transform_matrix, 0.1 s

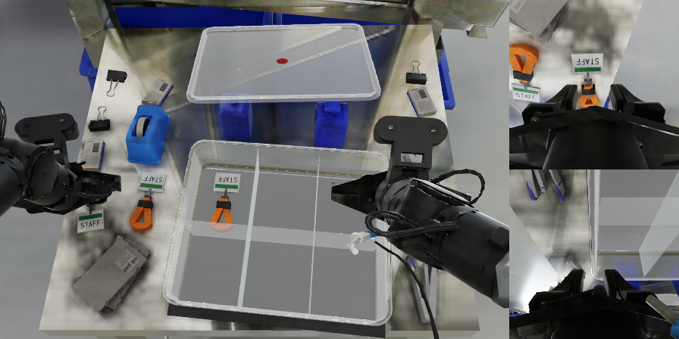R 317 -153 99, 57 -4 -82, 8 100 0, 27. L 325 298 36, 28 10 -96, -20 98 5, 43. Camera 7 -14 705, 49 6 -87, 4 -100 -5
right matrix: -0.818 0.078 0.569 0.317 0.065 0.997 -0.043 -0.153 -0.571 0.002 -0.821 0.099; gripper: 0.027
left matrix: -0.941 -0.197 0.276 0.325 -0.175 0.979 0.105 0.298 -0.291 0.050 -0.956 0.036; gripper: 0.043

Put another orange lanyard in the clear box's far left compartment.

right matrix: -0.818 0.078 0.569 0.317 0.065 0.997 -0.043 -0.153 -0.571 0.002 -0.821 0.100
left matrix: -0.915 -0.202 0.349 0.340 -0.188 0.979 0.073 0.294 -0.357 0.001 -0.934 0.049
